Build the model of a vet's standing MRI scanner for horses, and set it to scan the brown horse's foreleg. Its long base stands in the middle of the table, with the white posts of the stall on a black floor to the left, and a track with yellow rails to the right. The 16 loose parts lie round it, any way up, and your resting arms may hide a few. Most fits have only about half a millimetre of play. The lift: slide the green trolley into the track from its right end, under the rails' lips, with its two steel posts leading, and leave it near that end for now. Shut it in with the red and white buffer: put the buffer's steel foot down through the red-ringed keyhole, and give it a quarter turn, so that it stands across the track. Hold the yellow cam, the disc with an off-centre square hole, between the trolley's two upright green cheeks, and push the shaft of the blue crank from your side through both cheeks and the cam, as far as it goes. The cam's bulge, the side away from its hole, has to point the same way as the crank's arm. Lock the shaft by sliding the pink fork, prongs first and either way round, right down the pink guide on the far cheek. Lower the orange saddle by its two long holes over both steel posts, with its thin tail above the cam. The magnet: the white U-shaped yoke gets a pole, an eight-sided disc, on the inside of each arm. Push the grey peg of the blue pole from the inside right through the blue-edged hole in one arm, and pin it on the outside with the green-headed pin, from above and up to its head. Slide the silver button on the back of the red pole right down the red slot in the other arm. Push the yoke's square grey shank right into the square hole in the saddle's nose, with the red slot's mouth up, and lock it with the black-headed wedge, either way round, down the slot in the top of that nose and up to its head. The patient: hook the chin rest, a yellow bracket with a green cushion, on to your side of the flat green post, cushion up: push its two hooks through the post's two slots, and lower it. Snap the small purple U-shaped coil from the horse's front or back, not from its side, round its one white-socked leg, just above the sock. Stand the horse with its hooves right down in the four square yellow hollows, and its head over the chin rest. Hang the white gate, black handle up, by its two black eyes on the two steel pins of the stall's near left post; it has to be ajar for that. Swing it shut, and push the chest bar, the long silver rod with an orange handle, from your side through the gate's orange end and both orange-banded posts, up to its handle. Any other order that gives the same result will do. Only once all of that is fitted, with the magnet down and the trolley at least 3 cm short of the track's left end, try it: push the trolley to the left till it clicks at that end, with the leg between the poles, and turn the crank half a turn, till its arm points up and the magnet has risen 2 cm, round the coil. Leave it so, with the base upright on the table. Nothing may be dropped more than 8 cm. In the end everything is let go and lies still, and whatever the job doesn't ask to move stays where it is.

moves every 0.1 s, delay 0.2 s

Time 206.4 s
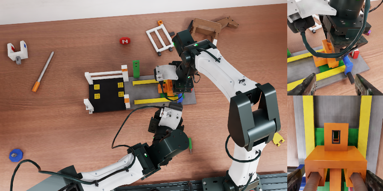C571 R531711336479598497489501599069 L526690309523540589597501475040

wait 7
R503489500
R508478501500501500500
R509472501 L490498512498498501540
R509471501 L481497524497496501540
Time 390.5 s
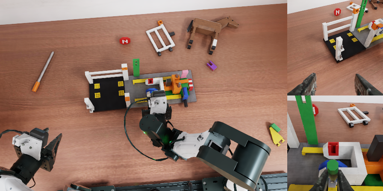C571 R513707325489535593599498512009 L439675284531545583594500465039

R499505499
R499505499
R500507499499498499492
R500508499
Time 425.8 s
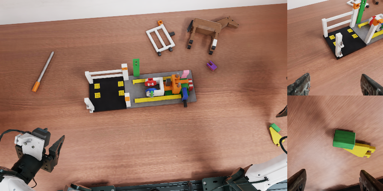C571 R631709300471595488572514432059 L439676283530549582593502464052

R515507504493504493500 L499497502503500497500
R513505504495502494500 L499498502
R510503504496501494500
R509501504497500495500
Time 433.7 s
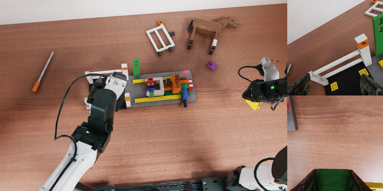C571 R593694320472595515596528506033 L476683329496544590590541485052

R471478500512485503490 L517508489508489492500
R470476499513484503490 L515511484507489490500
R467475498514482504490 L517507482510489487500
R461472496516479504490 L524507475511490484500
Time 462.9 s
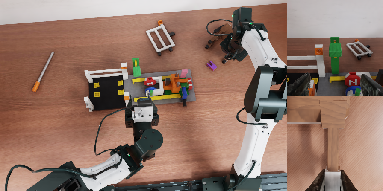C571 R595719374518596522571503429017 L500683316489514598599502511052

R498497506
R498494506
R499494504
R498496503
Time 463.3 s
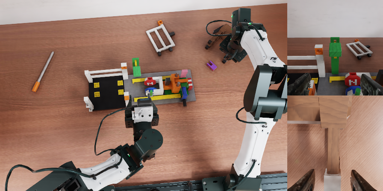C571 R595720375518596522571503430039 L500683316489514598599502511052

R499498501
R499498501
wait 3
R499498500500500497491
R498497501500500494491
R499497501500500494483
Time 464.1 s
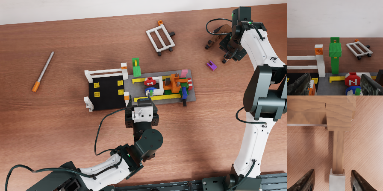C571 R594719376518596523571504430037 L500683316489514598599502511052

R502498500500501495487
R504499500500501497494
R504499500
R504499500
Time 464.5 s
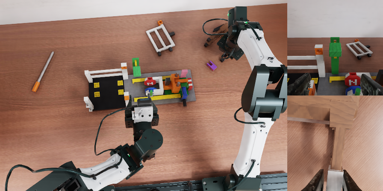C571 R593719376521595523573501431019 L500683316489514598599502511052

R504499499
R504500499500501499481
R503500499500501499481
R501500499500500500487
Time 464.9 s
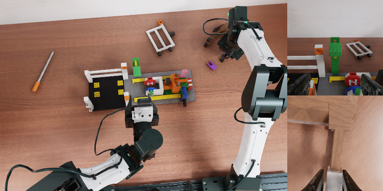C571 R594718376522595523572500431017 L500683316489514598599502511052

R501500499500500500487
R501500499500500500487
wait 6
R506497495500504499490
R511494491501507498490
R513493484501510498490
R515492478501512498490
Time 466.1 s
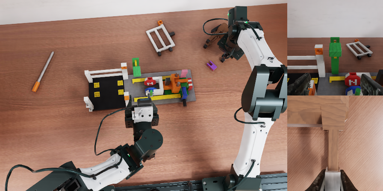C571 R594718376522595523572500431014 L500683316489514598599502511052

R516492475500513498490
R517492475500514498490
R518493476501514498490
R519493476501515498490
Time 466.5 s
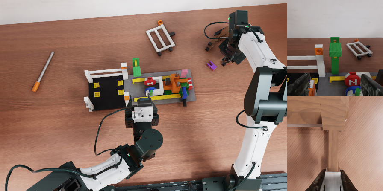C571 R595718371525595521566500425014 L500683316489514598599502511052

R520493475501515498490
R519493475501515498490
R519493476501514498490
R517493479501513498490
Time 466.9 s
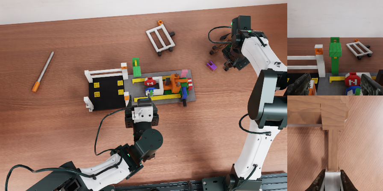C571 R598718364527595518558499418014 L500683316489514598599502511052

R516493483501511498490
R514494485501510498490
R512494486501509499490
R511495486501509499490
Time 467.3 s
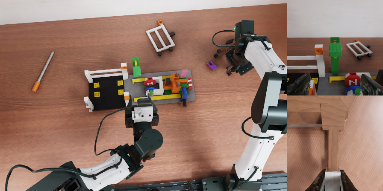C571 R601718359528595516550499413014 L500683316489514598599502511052

R508497490501507500490
R506499494501505500490
R504500495501504501490
R504500495501503500490
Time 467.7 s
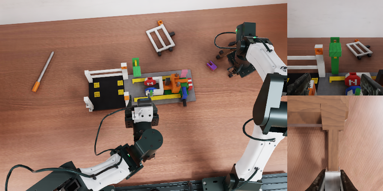C571 R602718357529595515546500411014 L500683316489514598599502511052

R504500495
R504500496500503500527
R505500496500503500527
R504500496500503500519
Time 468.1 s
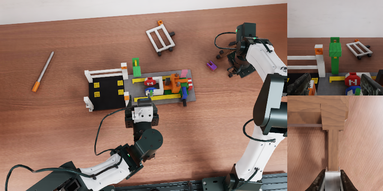C571 R602718357529594516545501411017 L500683316489514598599502511052

R504500496
R503499497
R502498499
R501497500
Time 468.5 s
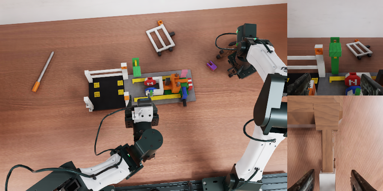C571 R602719356529595514544500410039 L500683316489514598599502511052

R500497501
R500497501
R500497501
R500497501
R500497501
R500497501
R500498500
hold
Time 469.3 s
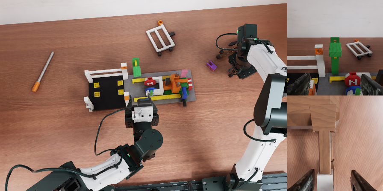C571 R603719355530594514543500410039 L500683316489514598599502511052

hold
hold
hold
R495490500500499500500
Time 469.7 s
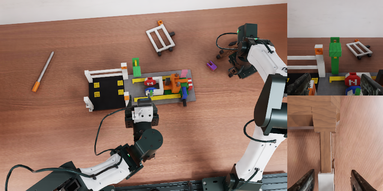C571 R603718356530594515543501410039 L500683316489514598599502511052

R491479501
R488470500500497500500
R488464505503496500500
R492471511503489502537
R497482514502482504537
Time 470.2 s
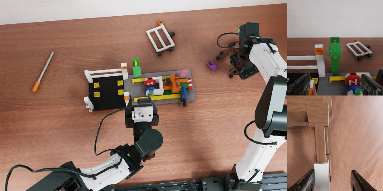C571 R602714353529595512543498410039 L500683316489514598599502511052

R500491513499476506516
R500495511498472506500
R501493513500471506500
R499492515501469506500
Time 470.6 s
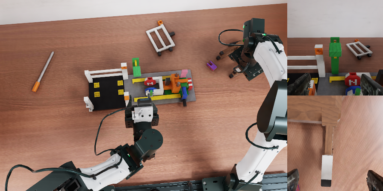C571 R603709353524596515557498418075 L500683316489514598599502511052

R499491516503469506500
R500489517504469506500
R500488518505469505500
R500488518506469504500
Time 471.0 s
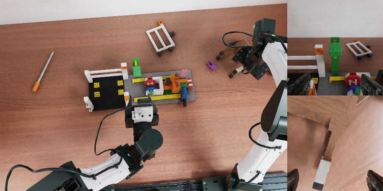C571 R605710355516597518574500433075 L500683316489514598599502511052

R500488519507468504500
R500489519507468504500
R501489520508469503500
R501491521508469503500
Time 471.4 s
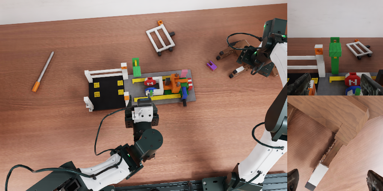C571 R608709357508597522589503455075 L500683316489514598599502511052

R501494520508469502500
R502497521508469502500
R502502519508469502500
R503505520508469502500
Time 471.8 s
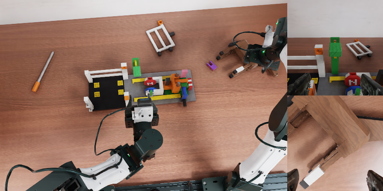C571 R610705360500595530598506479075 L500683316489514598599502511052

R503508519508469502500
R503508520508469501500
R502507519509471501500
R501507517509474501500
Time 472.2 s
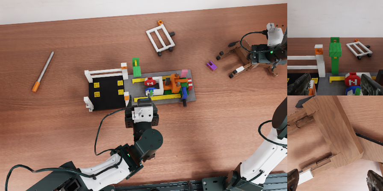C571 R614704364493593536600506506075 L500683316489514598599502511052

R500507515508477501500
R500507515508479501500
R500507515508480501500
R501507515508481501500
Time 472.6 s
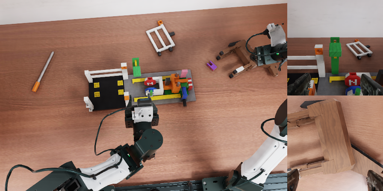C571 R617703366487591540596502527075 L500683316489514598599502511052

R500507514507483502500
R497508512505488503500
R495508510503491503500
R494508510502494504500
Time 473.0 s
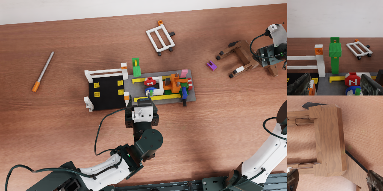C571 R619703368483589543592498540075 L500683316489514598599502511052

R494508509502495504500
R494509508501496504500
R495509505501497504500
R497504505501498503500
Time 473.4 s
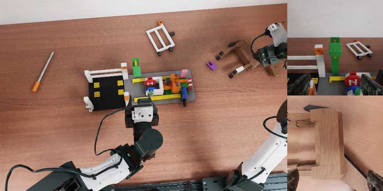C571 R618704369480588544590499544075 L500683316489514598599502511052

R498500504
R500498502
hold
hold
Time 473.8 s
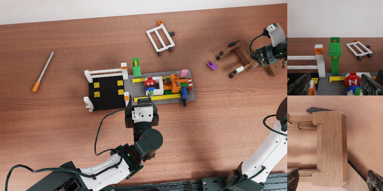C571 R617705370477587544589501546075 L500683316489514598599502511052

hold
R496510505500499499500
R492519509499498499500
R492520507
R491522505497498500500
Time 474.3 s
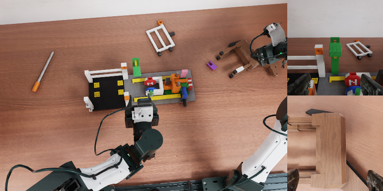C571 R618706371477586545589500546075 L500683316489514598599502511052

R490518507
R492513506
R491514505
R492514505
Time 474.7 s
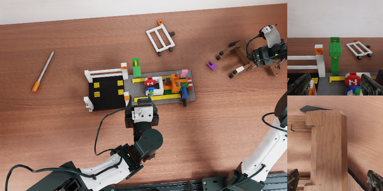C571 R617712373476586544588501547075 L500683316489514598599502511052

R492514504
R492514503
R493512504
R493511504
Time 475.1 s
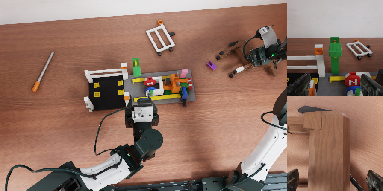C571 R616715375475586544588500548075 L500683316489514598599502511052

R492511504
R493511504
R494509503
R495506502
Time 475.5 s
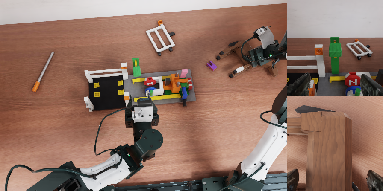C571 R615717376475586544587500549075 L500683316489514598599502511052

R496504501
R496504501498501499488
R496504501498501499488
R496504501498501499494
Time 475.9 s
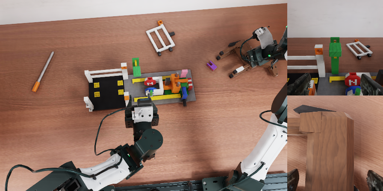C571 R614718376475586544587501549073 L500683316489514598599502511052

R496503501
R498502500
hold
R501500500500500500492
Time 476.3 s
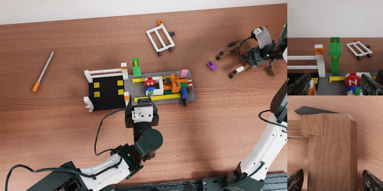C571 R613719376476587543587501548065 L500683316489514598599502511052

R500500499500500500492
R500500500
hold
hold
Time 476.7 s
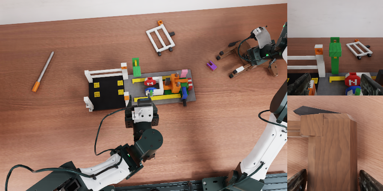C571 R613719377476587543588501548057 L500683316489514598599502511052

hold
R500500499500500501479
R500500500500500501479
R500500500500500500487
R500500500500500500487
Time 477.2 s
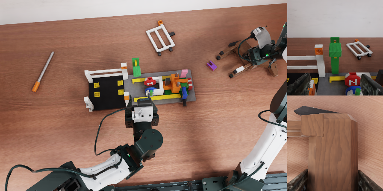C571 R613719377476587543588501548050 L500683316489514598599502511052

R500500500500500500487
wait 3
R500488500 L495500510496503505527
R501476501 L490501521491507511527
R490466500503496500490 L489496524489510511512
R482457503508492499490 L495489523490513509500
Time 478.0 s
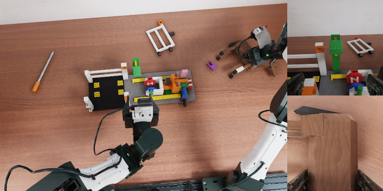C571 R613719376476588541588502548050 L498685317489519598599508510072

R476454503510490499490 L501488518493513506500
R467445499512486499490 L500490514493514505500
R462440495513484500490 L496492512492514506500
R460440492514483501490 L494490511491513505500
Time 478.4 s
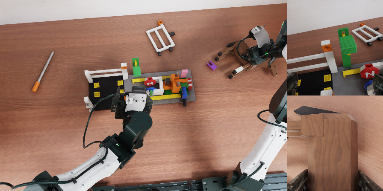C571 R609716375474588539586502551050 L493686323493531595598519500078

R459443489514483501490 L494488508492514503500
R458446486513482502490 L494487505492515502500
R458448486514482502490 L493487503492515502500
R458448483514482502490 L494487500492515501500
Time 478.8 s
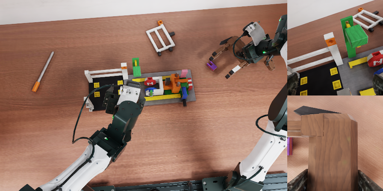C571 R599705372468585542578498563050 L487688324500545589596525488078

R458449481514482502490 L494488497491515500500
R458450480515482502490 L494488496491515500500
R458452477515482502490 L496487494492515499500
R458453475515481502490 L497488492492515498500
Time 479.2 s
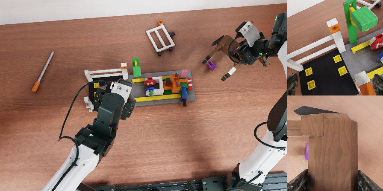C571 R588696368461581543568494573050 L481689322507559581593525474078

R459454476515482502490 L497489491492515498500
R460455474515481503490 L498489490492515497500
R460458471515481503490 L499490490492515497500
R461460469515482503490 L501490490492514496500
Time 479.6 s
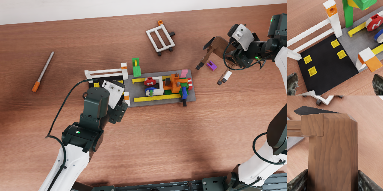C571 R578687361454577544556487582050 L477690317514571569590519462078

R460462467515481503490 L502490490492514496500
R460463466515481504490 L502492490491514496500
R463466468515482504490 L502495491491513496500
R463469466515482504490 L503498492490513495500
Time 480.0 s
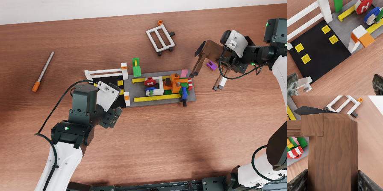C571 R568680353446573543543480588050 L475690311523580556586510450078

R462470465516481503490 L504499491489512495500
R464472467515482503490 L504498494491511495500
R464474466516481503490 L504497493490511494500
R464477464517481504490 L503497492488511493500
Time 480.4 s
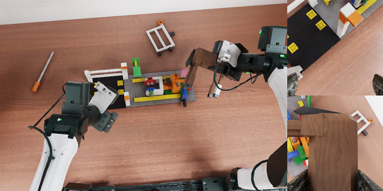C571 R558675343439568540529472592050 L474692305530587540581499442078

R468480467515483504490 L504496495491510493500
R466482466515482503490 L505494495491510491500
R464486466516481503490 L504492492489510489500
R469488469514483503490 L504492496492509490500
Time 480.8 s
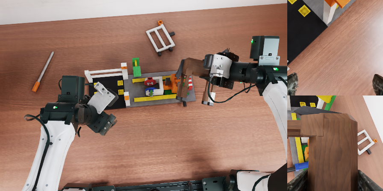C571 R549673335433563538515462591050 L474693300537590522576484437078

R469491469514483503490 L505490497493508488500
R467495468516482502490 L506487495491508486500
R471495470513484502490 L505488498493506487500
R470499472513485501490 L505486502495505486500
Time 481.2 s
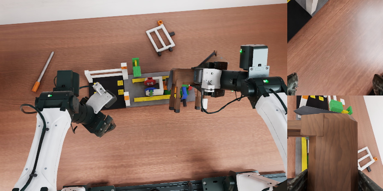C571 R540673327427559534501451587050 L474692296545589506570468436078

R468502475515485501490 L505483500494504484500
R470504475513486500490 L505484502494504485500
R471508476512488499490 L505488506499503488500
R470510481513489499490 L504492508502502492500
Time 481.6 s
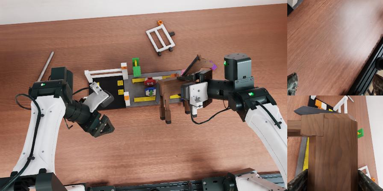C571 R529676320422556529488442580050 L474689293556583493563452439078

R469512481513490499490 L503493506503501494500
R469514482512492499490 L502495506502500496500
R469517483511493499490 L502495506502500496500
R469520484509495499490 L502495505501500496500
